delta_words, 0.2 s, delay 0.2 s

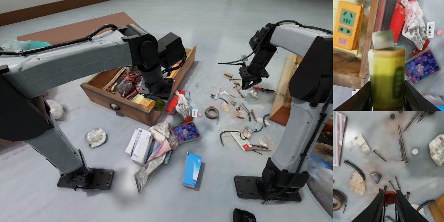R 357 462 481, 0 100 1, 100 0 -2, 16. L -36 378 344, 9 96 25, 97 -3 -23, 39. Camera 557, -3 80 60, 100 4 0

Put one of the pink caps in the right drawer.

R right 72 up 55 away 15 tipaway 12 ccw 7 tipright 4 close 16 L left 19 down 1 away 64 cw 5 tipleft 1 close 2
